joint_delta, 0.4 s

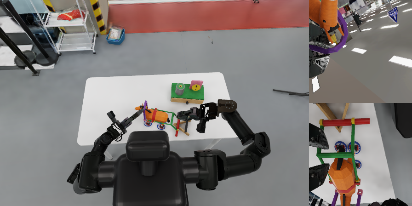R joints -27 -67 35 -95 35 -57 29, 393 -195 155, 16 69 -71, 17 69 71, 30. L joints 1 28 -19 -94 82 22 -51, 415 42 234, 44 -79 42, -58 11 81, 13. Camera -96 -15 1280, 47 -2 -88, -3 -100 0

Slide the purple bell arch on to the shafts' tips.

R500500500500500500500501 L497501497503497502499487
